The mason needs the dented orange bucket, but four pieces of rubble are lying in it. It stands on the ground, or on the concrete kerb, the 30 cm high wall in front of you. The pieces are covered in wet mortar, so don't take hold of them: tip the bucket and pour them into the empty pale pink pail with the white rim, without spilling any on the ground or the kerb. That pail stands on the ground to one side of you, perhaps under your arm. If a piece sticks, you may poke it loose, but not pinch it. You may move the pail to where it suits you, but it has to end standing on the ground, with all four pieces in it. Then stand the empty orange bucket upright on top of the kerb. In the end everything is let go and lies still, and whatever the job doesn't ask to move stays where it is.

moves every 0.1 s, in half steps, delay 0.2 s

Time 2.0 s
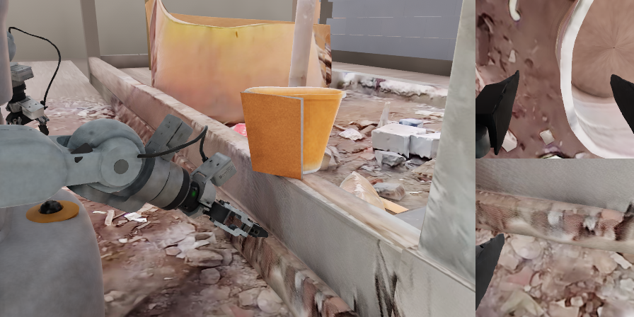C520 R507589407565560547559501419092e389532315 L353591532513598518449522417067e281463482

hold
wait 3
L502522501500502500500
L505542503500506500500
L509570508
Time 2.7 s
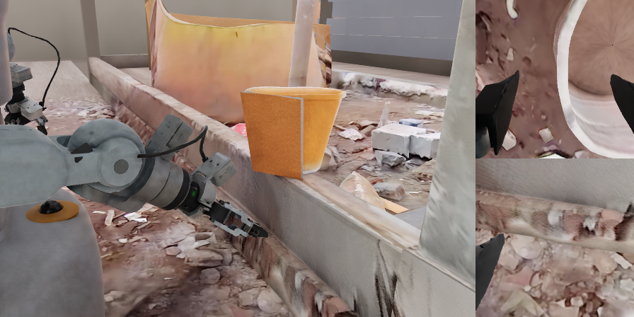C520 R507589407565560547559501419092e389532315 L352592531513598518448522417067e282464483

L510588514500504500500
L508584514
L506570515
L505548511
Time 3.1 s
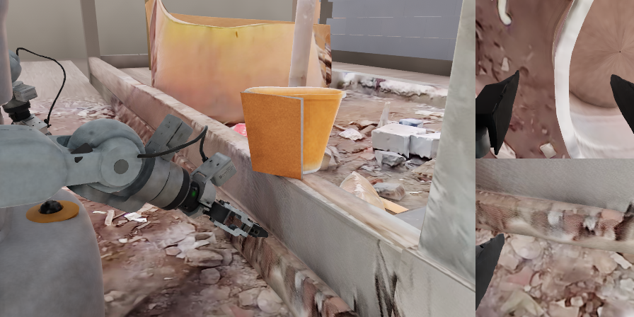C520 R507589407565560547559501419092e389532315 L354607533513598517446522419067e285472490

L505532509
L504516505500500500460
L505504503499500498460
L504500501499500498460
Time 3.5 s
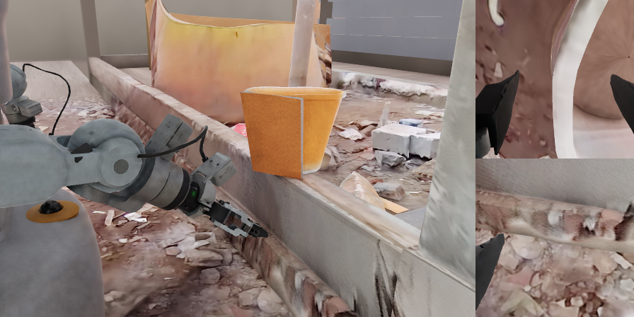C520 R507589407565560547559501419092e389532315 L354615534513598517446521419059e287478493

L502498501500500500461
L502500501500500500472
L502500501500500500486
L501500498500500500493
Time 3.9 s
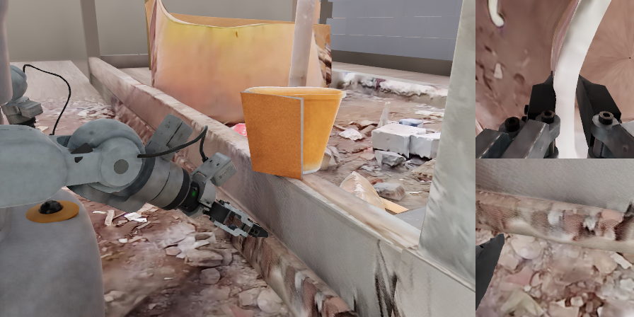C520 R507589407565560547559501419092e389532315 L355614535513598518446522419009e287478493

L501500498500500500493
L500500500500500500493
L500500500
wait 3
L505486503
L510470505
L536450516499506498493
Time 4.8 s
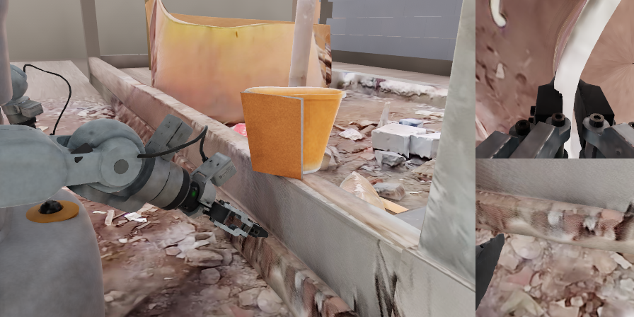C520 R507589407565560547559501419092e389532315 L355614535513598517446521419009e287477494

L559440524501512498492
L600452533501520498493
L625472534501524498493
L641486531501526498493
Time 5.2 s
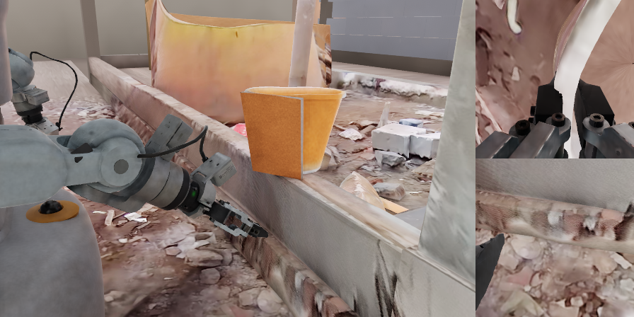C520 R507589407565560547559501419092e389532315 L364605538513598516440520423009e291475501

L633494525502524499493
L620498512500524500493
L615496509502522499493
L609496503502522499493
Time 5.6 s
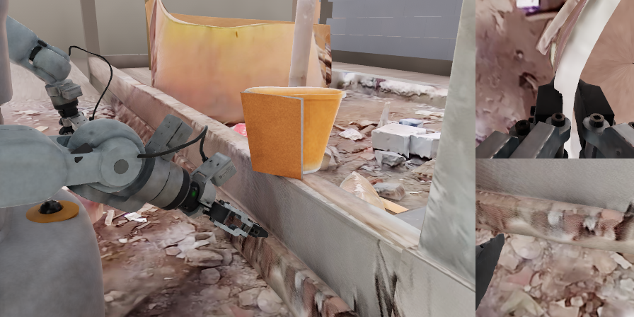C520 R507589407565560547559501419092e389532315 L391604542517598513427521435009e305478518

L606496500502520499493e562546532
L608496493500520500493e548578509
L616496489499520498493
L626492483501522496493
